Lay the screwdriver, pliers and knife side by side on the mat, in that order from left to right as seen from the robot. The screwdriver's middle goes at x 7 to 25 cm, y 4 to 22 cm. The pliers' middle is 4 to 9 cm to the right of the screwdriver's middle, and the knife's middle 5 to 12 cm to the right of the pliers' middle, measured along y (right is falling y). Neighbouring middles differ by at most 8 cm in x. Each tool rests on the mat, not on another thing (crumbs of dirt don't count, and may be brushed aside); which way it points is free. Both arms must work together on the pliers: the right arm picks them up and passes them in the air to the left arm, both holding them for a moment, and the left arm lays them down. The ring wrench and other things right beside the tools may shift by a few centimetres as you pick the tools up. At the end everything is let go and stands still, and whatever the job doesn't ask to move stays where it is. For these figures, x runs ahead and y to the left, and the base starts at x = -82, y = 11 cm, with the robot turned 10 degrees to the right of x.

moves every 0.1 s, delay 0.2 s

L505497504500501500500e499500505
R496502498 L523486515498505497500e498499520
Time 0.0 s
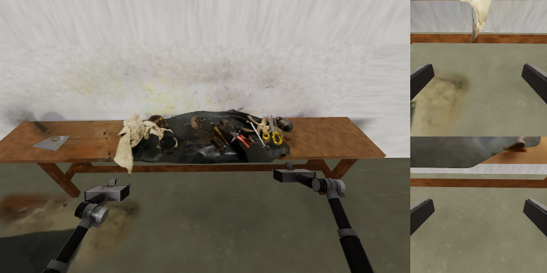C543 R603693393499569572600500501082e611653249 L395702377498567574600501502082e391655233 E500543

R496503498 L543471527496510496500e496497539
R498502499 L560455534496516496500e494493555
L574443533495522497500e492488565
L580433525495527499500e492481572
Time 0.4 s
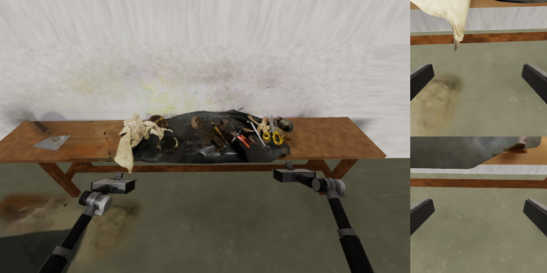C543 R603693393499569572600500501082e611653249 L407695384508571570600498491082e390653244 E500543

L579428513495531501500e491474573
L571429499495532504500e492468570
L558434488496531506500e493466562
L543445483498528507500e493467551
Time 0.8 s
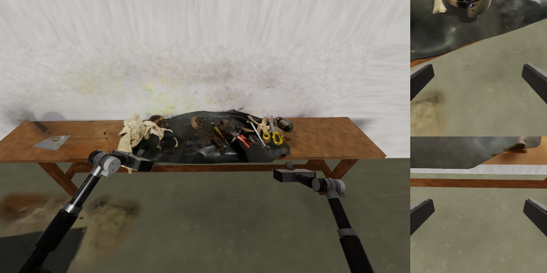C543 R603693393499569572600500501082e611653249 L439670390533578553588495452082e387645272 E500543

L528459483499521507500e495473537
L516475488499513505500e497483523
L507489495500505501500e499493509
L503497498
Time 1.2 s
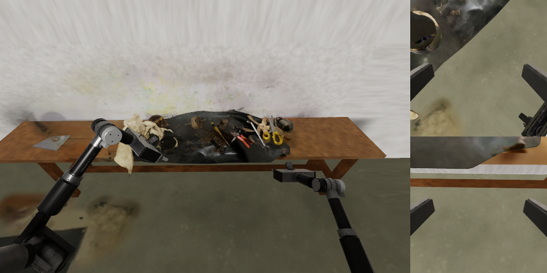C543 R603693393499569572600500501082e611653249 L454650384541584536566500425082e384634291 E500543

L502500498
L502500498
L502500498
hold
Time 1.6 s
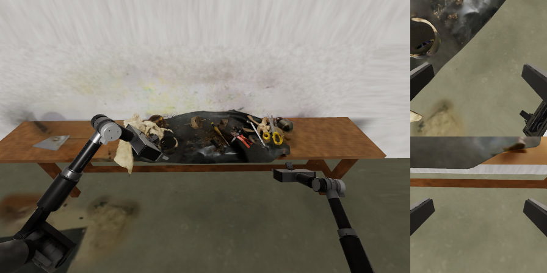C543 R603693393499569572600500501082e610653249 L455648383542584535564501423082e384632293 E500543

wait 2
R496497499e496501501
R486489498498499499500e487501503
R473477496497497498500e474501508
R466465493496497497500e463500509
R464457487495498497500e454498511
R465451481494500498500e448495511
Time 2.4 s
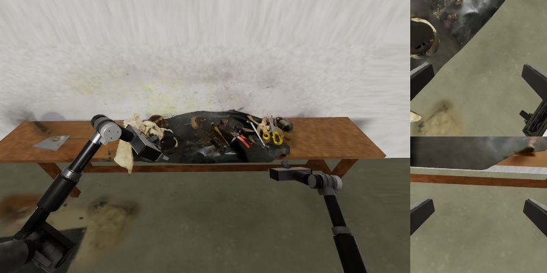C543 R595687390499572569600497504082e603653251 L455648383542584535564500423082e384632293 E500543

R470450473493502499500e444492510
R476451466492503500500e444489509
R481456461491505502500e447486507
R484462460492506504500e453485506
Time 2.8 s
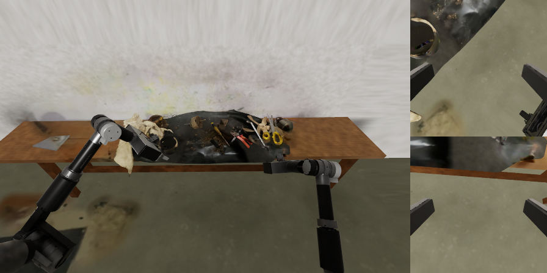C543 R583668379503580560600493504082e582650255 L455648383542584535564500423082e384632293 E500543

R486469462492505504500e460486503
R490478469493504504500e470488503
R493487482497502503500e482493501
R497495493e493498499
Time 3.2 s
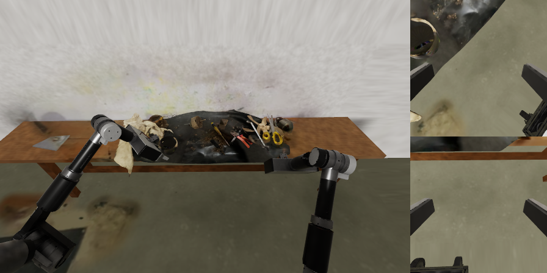C543 R578654362504587549600498497082e564645258 L455648383542584535564500423082e384632293 E500543

hold
hold
hold
hold
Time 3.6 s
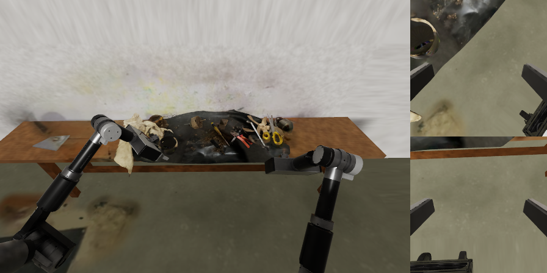C543 R576651360503588548600499496082e560643258 L455648383542584535564500423082e384632293 E500543

B505500501
B510500503
B515500505
B518500506
B519499507
B519499507
B519499507
